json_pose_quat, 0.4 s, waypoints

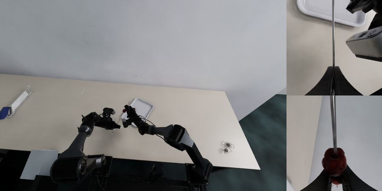R 369 188 142, 75 66 -7, 4 6 100, 12. L 216 237 141, 25 -39 -89, -28 -91 32, 1. Camera -116 30 919, 62 4 -79, 7 -100 1
{"right": {"position": [0.369, 0.188, 0.142], "rotation": [0.289, 0.295, 0.667, 0.619], "gripper": 0.012}, "left": {"position": [0.216, 0.237, 0.141], "rotation": [0.182, 0.965, -0.115, 0.152], "gripper": 0.001}}

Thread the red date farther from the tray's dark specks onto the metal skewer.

{"right": {"position": [0.354, 0.192, 0.141], "rotation": [0.287, 0.296, 0.668, 0.619], "gripper": 0.007}, "left": {"gripper": 0.000}}
